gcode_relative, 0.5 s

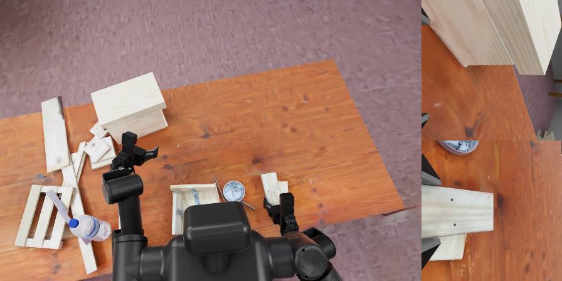R 228 -257 59, 76 5 -65, 7 -100 -1, 64. L 482 257 137, 73 -37 -58, -45 -89 0, 95. Camera -10 0 1226, 41 -1 -91, -7 -100 -2

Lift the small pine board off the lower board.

T1 G91 G1 X25.5 Y22.4 Z0.2 A0.0 B0.1 C11.0 S23.5
T2 G91 G1 X16.6 Y-57.0 Z0.2 A-0.2 B-0.2 C-9.7 S95.0
